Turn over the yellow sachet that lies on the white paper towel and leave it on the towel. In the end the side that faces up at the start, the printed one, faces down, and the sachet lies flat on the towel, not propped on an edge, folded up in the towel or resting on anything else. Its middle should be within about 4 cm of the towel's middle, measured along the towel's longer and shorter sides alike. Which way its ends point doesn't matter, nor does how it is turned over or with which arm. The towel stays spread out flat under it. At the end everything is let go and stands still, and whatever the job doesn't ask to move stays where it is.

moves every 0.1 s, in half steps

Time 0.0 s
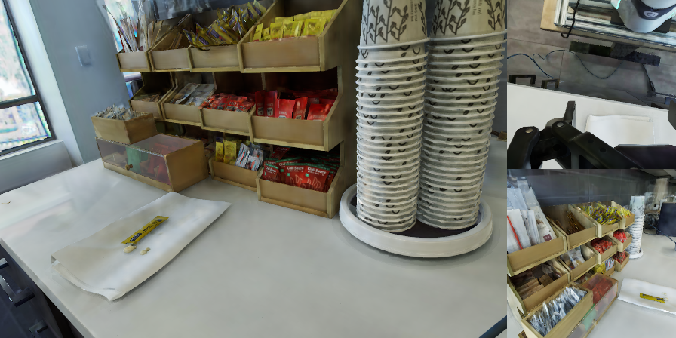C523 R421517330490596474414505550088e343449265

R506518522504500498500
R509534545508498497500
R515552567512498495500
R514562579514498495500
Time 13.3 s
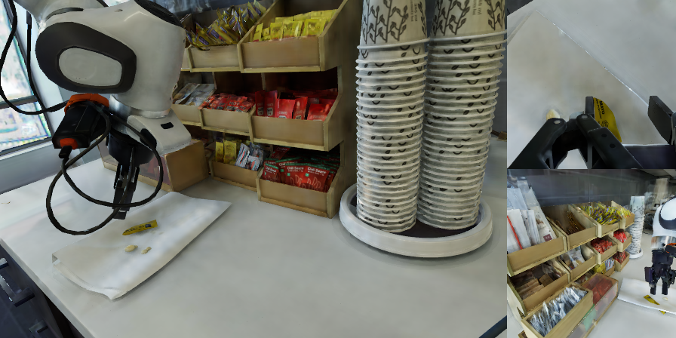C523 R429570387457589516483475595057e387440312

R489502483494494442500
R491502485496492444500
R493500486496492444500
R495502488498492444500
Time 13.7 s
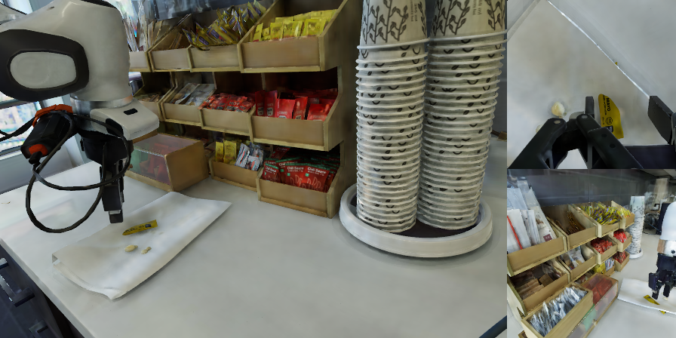C523 R428572386482598511472484595057e380438305

R495502488498494444500
R495502490498494446500
R497500490500492446500
R501500490500492446500
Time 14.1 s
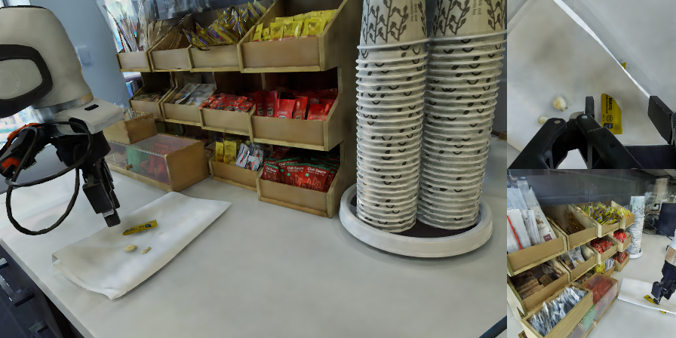C523 R426574386508599508464495593057e375438302

R505496490501496462500
R507494489502500476500
R512488493503500488500
R516486497503500492500
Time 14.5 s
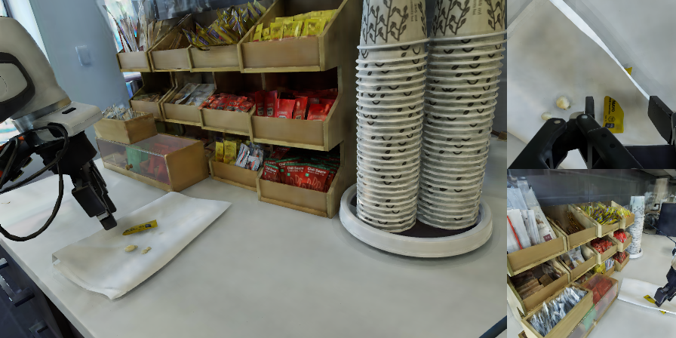C523 R425575385519598508463500593057e372438301

R516488497504500494500
R514488497504500494500
R512490497502500494500
R512490497502500494500
R510490497502500494500
R510490497502500494500
R512490497502500494500
R512490497502500494500
R512490497502500494500
R512490497502500494500
R510490497502500494500
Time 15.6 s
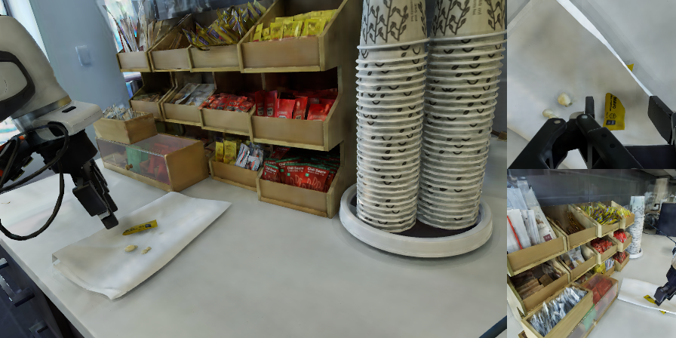C523 R426575385520598508462500593057e372438301

R508492499
R504494500
R502496500
R502498500
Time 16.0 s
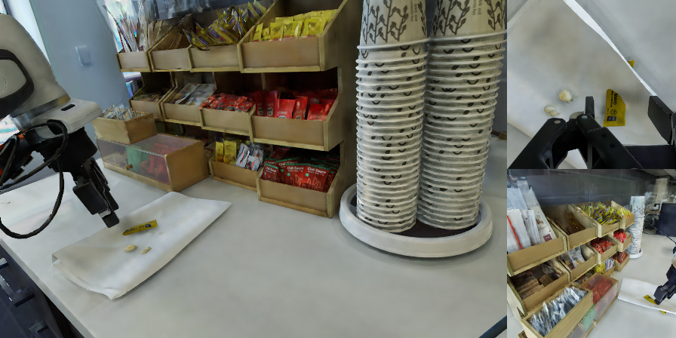C523 R426574384521597508463500593057e371437301

R502498498
R504498498
R502498500
R502496500
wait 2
R502504500502502498484
R502510502502502500484
R502512500502502500488
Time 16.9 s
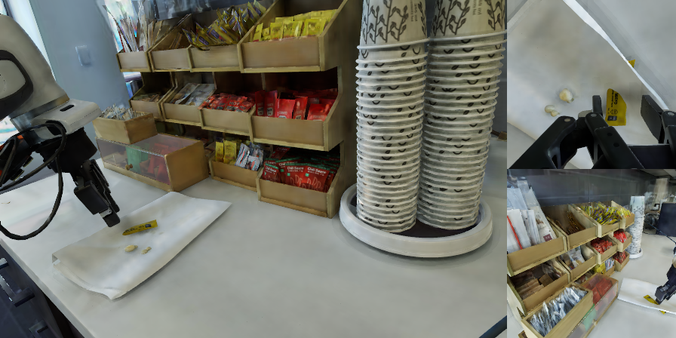C523 R426574384522597509463500593042e371437301

R502516502
R502520504
R500520506
R500524506
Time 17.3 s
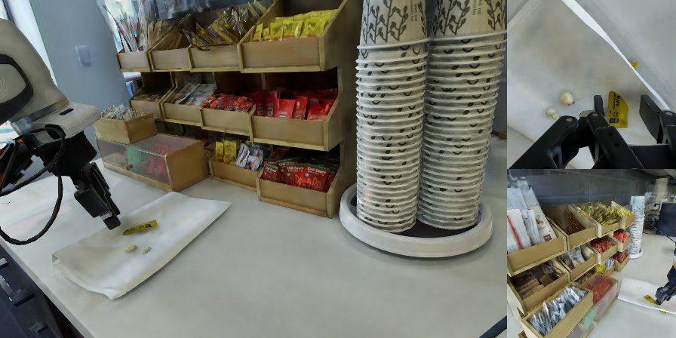C523 R426575384522597509463500593041e372438302

R500526506
R502524506
R502526506
R503526508
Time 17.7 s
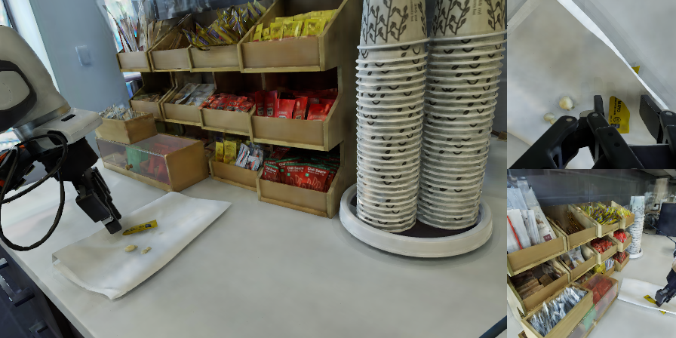C523 R426578384522597509463500593041e373438304

R501524508
R501522508
R503520508
R503520508
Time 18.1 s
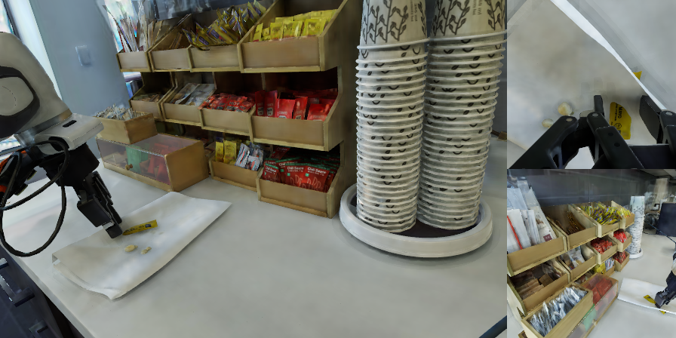C523 R426580384522597509463500593041e375438305

R503520508
R503520508
R503520508
R505520510
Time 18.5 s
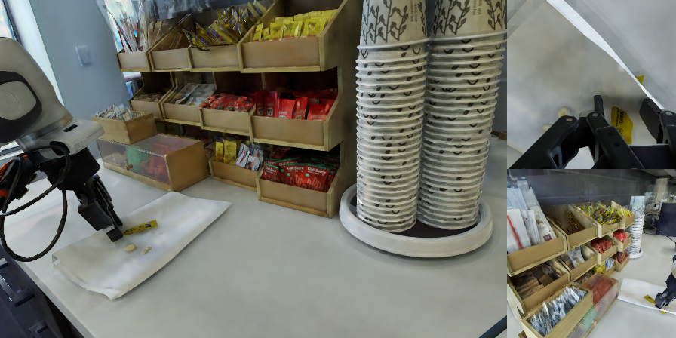C523 R426582384522597509463500593041e376438307

R505520510
R505520510
R505520510
R505518512
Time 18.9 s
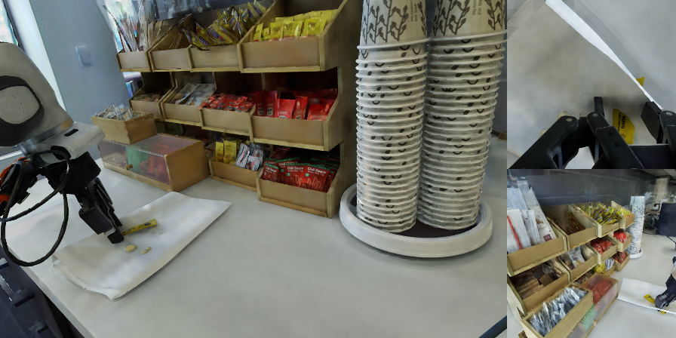C523 R426583384523597509463500593041e377438308

R505520510
R500500500500500500500
hold
hold
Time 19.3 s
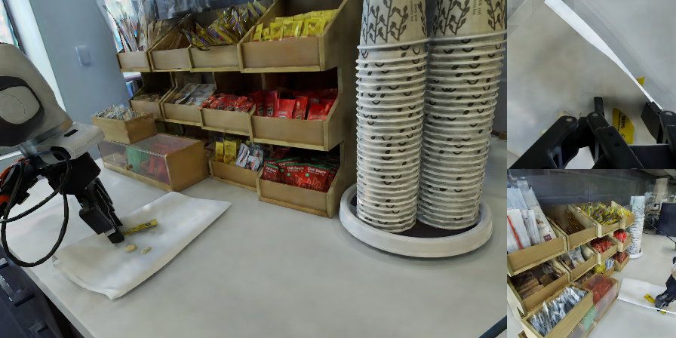C523 R426583384523597510463500593041e377438308

hold
R500494500498500502505
R500488502498500504505
R498488506
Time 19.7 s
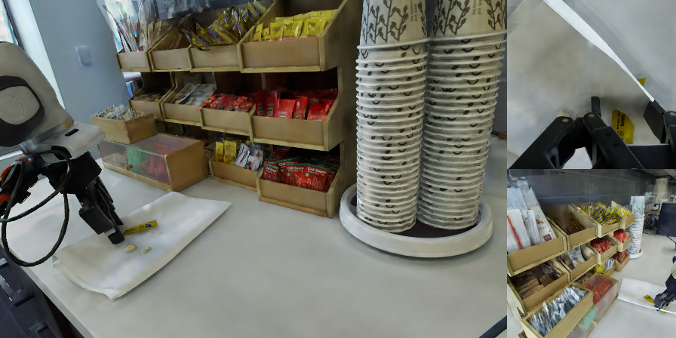C523 R426583384522597510464499593047e377438308

R497488510496498504500
R495492508496498504500
R496494506494498502500
R498496506
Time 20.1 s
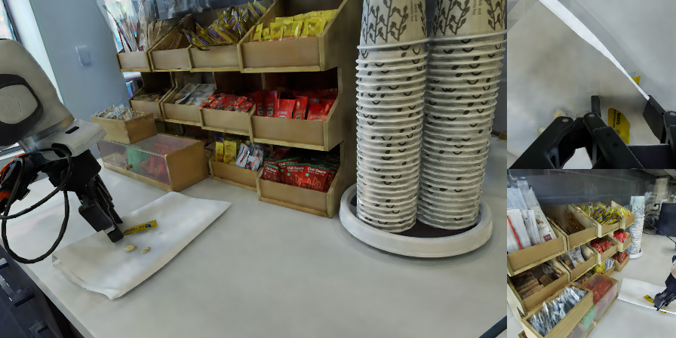C523 R426582385521597510464498593047e376438307

R500496504
R502496506
R502496506
R502496506
R502496506
R502496506
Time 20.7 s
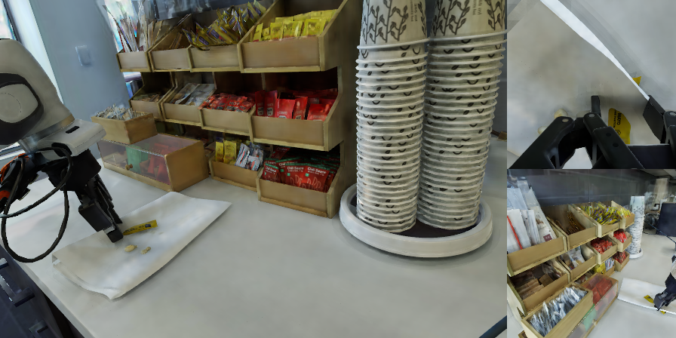C523 R426582385521597509464499593047e376438307

R502496506
R500498504
hold
hold
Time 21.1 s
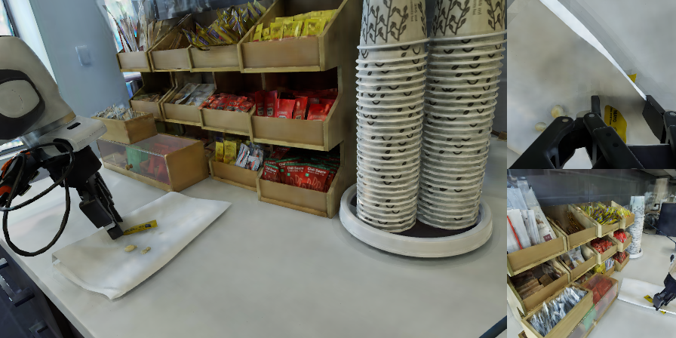C523 R426581386521597508463500593047e376438307

hold
hold
hold
hold
hold
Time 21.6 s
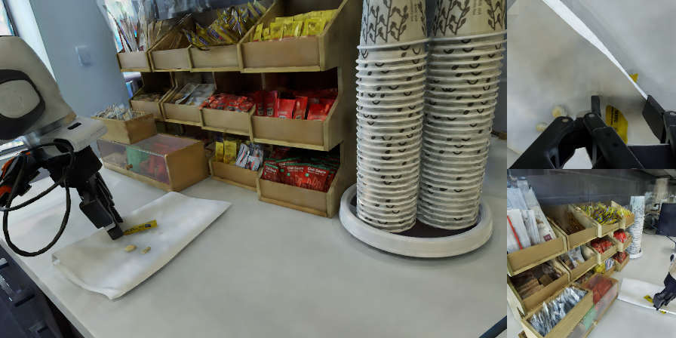C523 R426581385521597508463500593047e376438307

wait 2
R500504500
R500506500
R500510500
R500512500
R502512502
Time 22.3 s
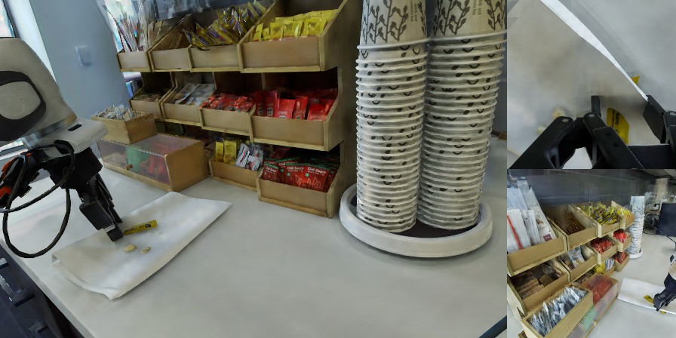C523 R425582385520598508463500593047e377438308

R502512502
R504512504
R504512506
R506512506
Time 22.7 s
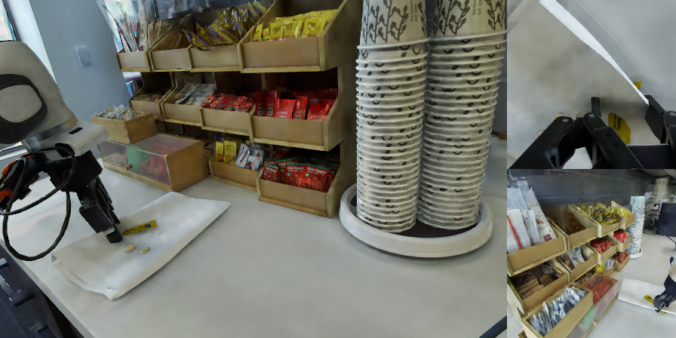C523 R425583384520598507463501593047e377439308

R507512508
R507512508
R506514506
R500500500500500500500
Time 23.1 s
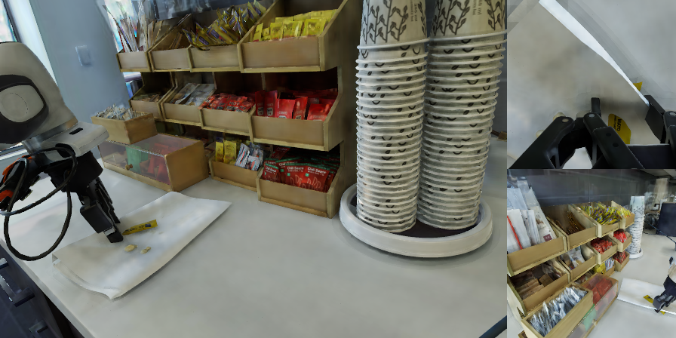C523 R425584385520598506462502593047e378439309

hold
hold
hold
hold
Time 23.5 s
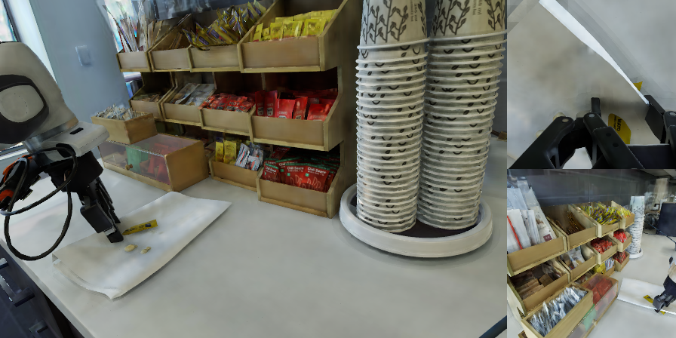C523 R425584385520598507462501593047e378439309

R500500500502500498500
R500498502504502498500
R500498502504502498460
R500498502504502498460
R498498502504502498460
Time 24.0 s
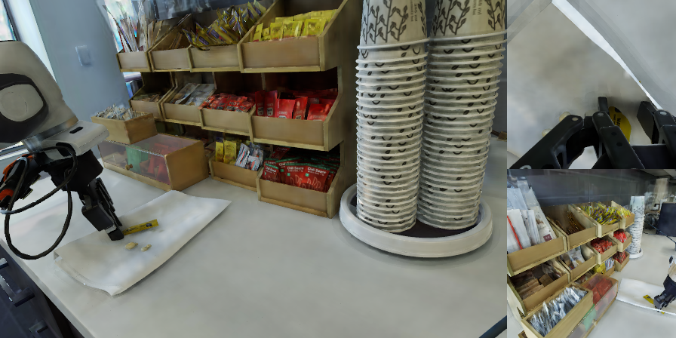C523 R425583385520598507462501593032e378439309

R498502500504502498466
R498502500504502500470
R498502500504502500471
R498502500504502500472
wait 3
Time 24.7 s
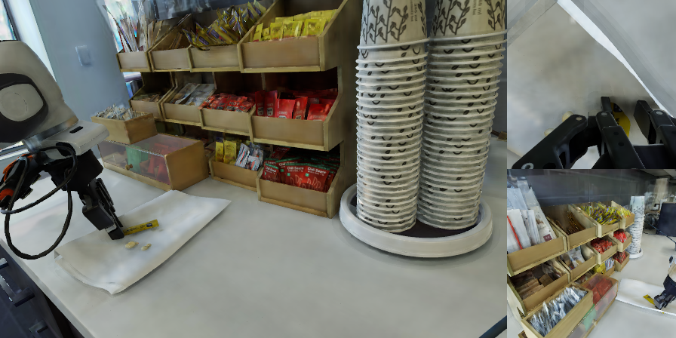C523 R425583385520598507463501593028e378439309

R496502500
R496502498
R496502498
R496502498
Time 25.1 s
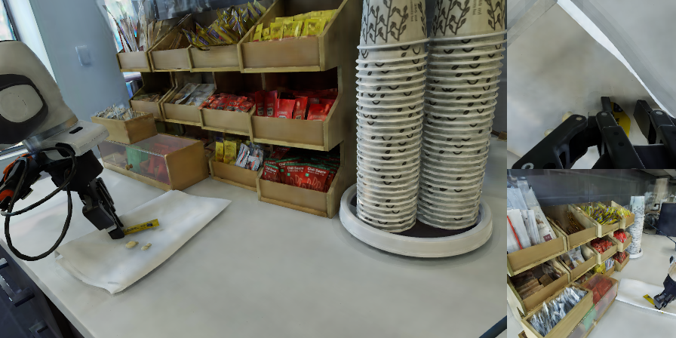C523 R425583385520598508463500593028e377439309

R496504496
R496504496
R496504496
R496502496
R496502496
R498490498500500502490
R500476500500502506490
R502458502501508520490
R504444502502510532490
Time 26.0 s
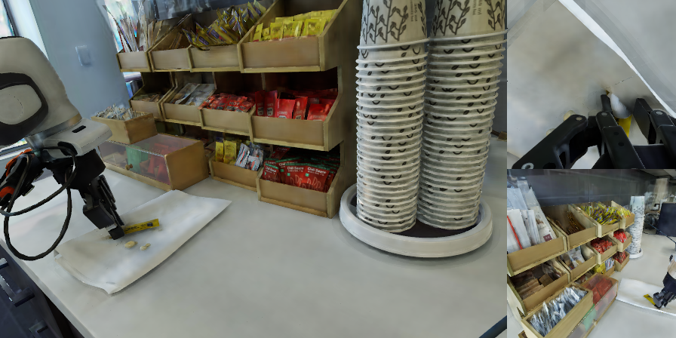C523 R426581385515598509468496595028e377438307

R506440504501512542490
R507442510503512546490
R503448514504512550490
R501454516504512552490
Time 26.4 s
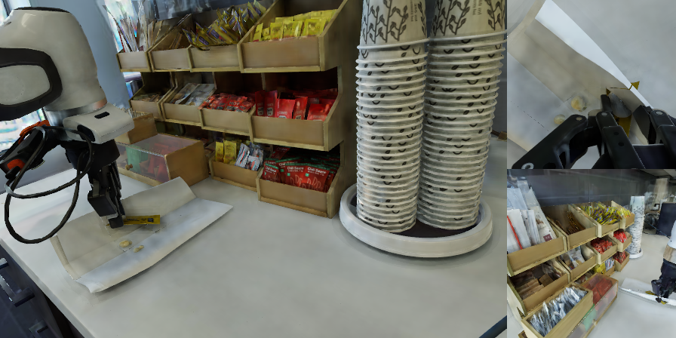C523 R428574384494599510479489597028e377438304

R499458520506512554490
R502462524506512554490
R504466526506512554490
R506468526506514554490
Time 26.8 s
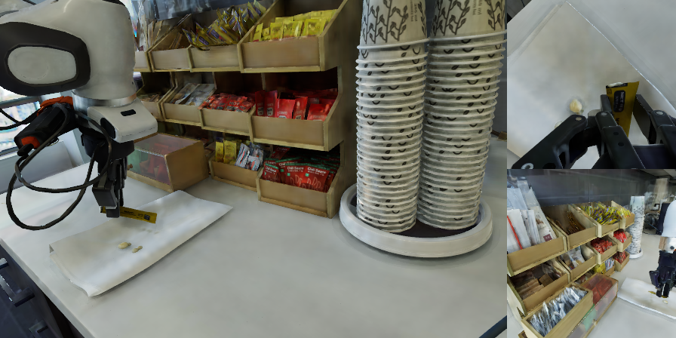C523 R428569385471595515493483598029e380438305

R510470525506514556490
R514470523506514556490
R516472523508514556490
R518472525508514554490
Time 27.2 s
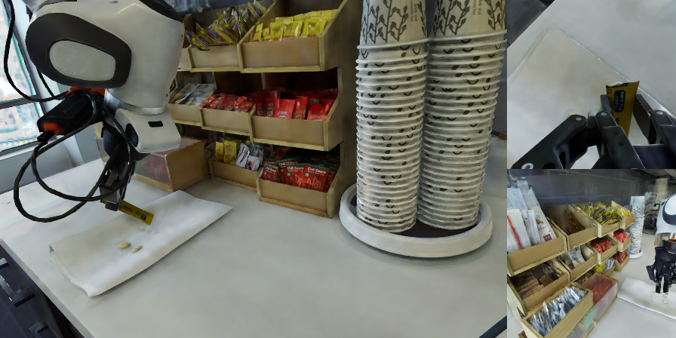C523 R428565386449584521508480598029e387440310

R518474525508514554490
R518474525508514554490
R518476525510514553490
R518478525510514553490
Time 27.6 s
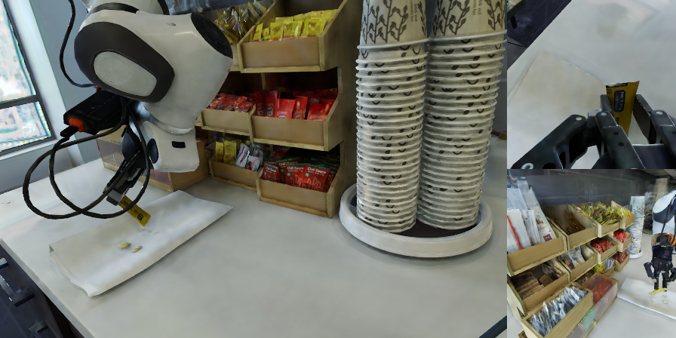C523 R430563387432568529523482596029e396444316

R520480523510516553490
R522482523510516553490
R522484523510516553490
R523486520510516553490
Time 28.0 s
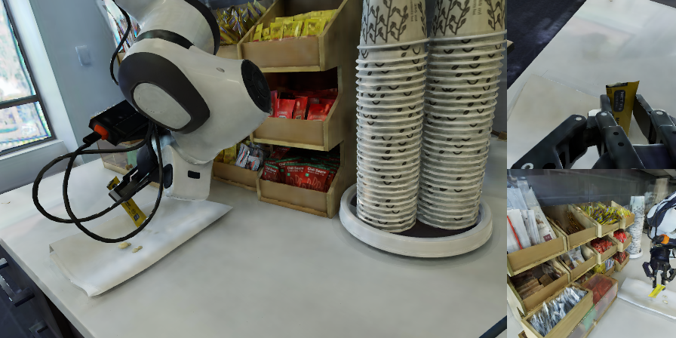C523 R431561388421548538537486592029e406450321

R523488520508516554490
R523490520508516554490
R523492520506514550490
R523494520505514546490
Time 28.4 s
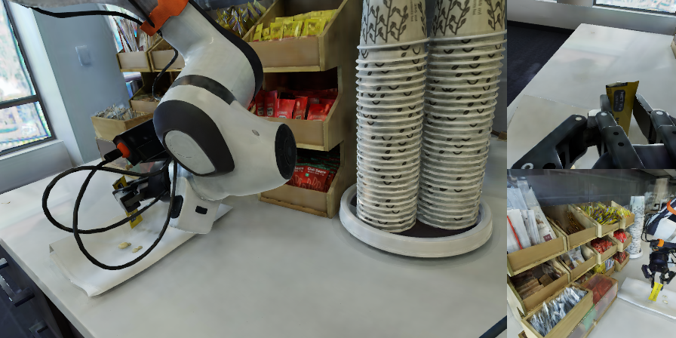C523 R433562389416526548548494588029e416457325

R521492519505510538490
R519490517504508530490
R515484517503504520490
R513480515503500514490
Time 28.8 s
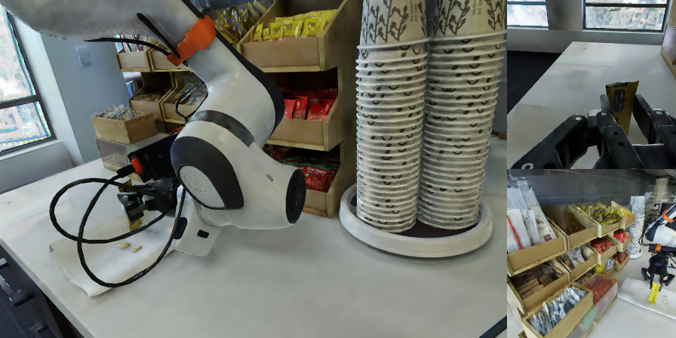C523 R434564390416515552553499585028e421462326

R511478515503498508490
R511478515502498506490
R511478513502498506490
R511480511502498506490
